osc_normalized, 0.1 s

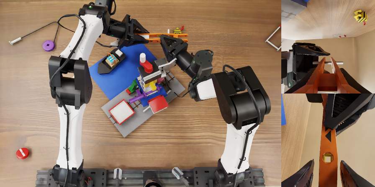R 478 -56 133, 76 65 -3, -2 8 100, 36. L 491 8 135, -5 -91 -42, 100 -7 3, 27. Camera 29 21 890, 31 1 -95, -1 -100 -1

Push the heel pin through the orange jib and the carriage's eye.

[0.011, 0.009, 0.001, 0.000, 0.000, 0.000, 0.19, 0.000, 0.000, 0.000, 0.000, 0.000, 0.000, 1.00]
